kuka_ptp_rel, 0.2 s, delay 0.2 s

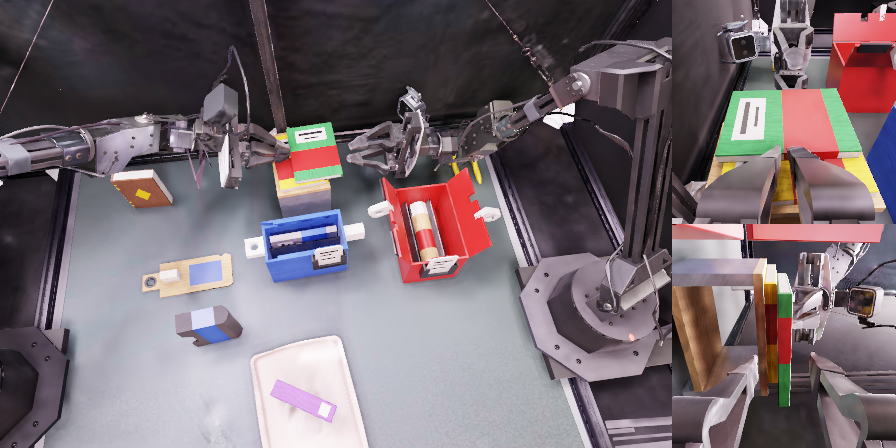R joints -68 33 34 114 82 -69, 318 -129 107, 7 100 5, -1 -5 100, 36. L joints 49 26 13 -96 39 121, 326 -7 119, 1 -92 -40, -100 -1 -1, 3. Camera -122 -38 732, 43 -6 -90, -14 -99 0

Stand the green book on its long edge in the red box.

R: PTP_REL {A1 1.08, A2 0.11, A3 -0.60, A4 1.20, A5 -0.63, A6 0.16}
R: GRIP(35.9)
L: GRIP(2.2)
